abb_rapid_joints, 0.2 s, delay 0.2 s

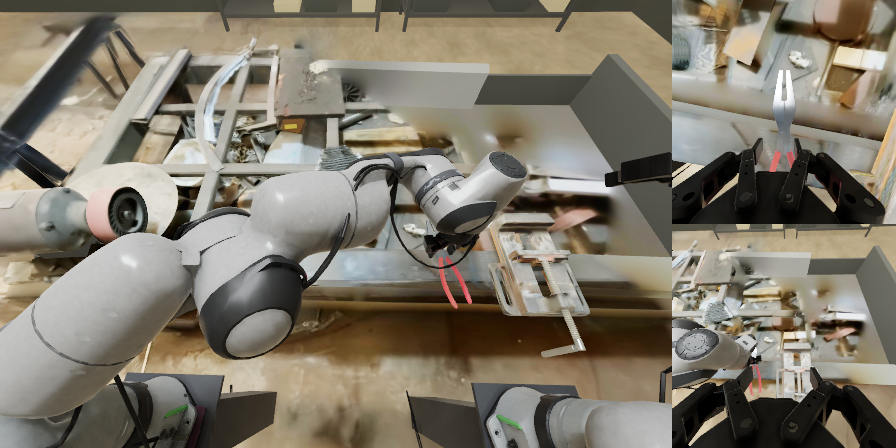R joints -4 -64 -6 -162 -3 127 -8, 349 -455 390, 48 -2 -88, 0 -100 2, 88. L joints -49 70 -22 -48 22 114 -78, 396 -278 19, -1 1 -100, 17 -98 -2, 54. Camera 66 2 715, 51 2 -86, 2 -100 -1
T_ROB_R: MoveAbsJ [-4.2,-64.4,-6.4,-162.3,-3.2,126.6,-8.1], vmax, fine, tool0;
T_ROB_R: g_MoveTo 88.4;
T_ROB_L: MoveAbsJ [-49.1,70.1,-21.9,-48.1,22.2,113.5,-77.7], vmax, fine, tool0;
T_ROB_L: g_MoveTo 54.4;

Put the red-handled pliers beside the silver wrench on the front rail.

T_ROB_L: MoveAbsJ [-50.4,72.5,-21.3,-43.8,22.1,113.1,-77.2], vmax, fine, tool0;
T_ROB_L: g_MoveTo 14.5;
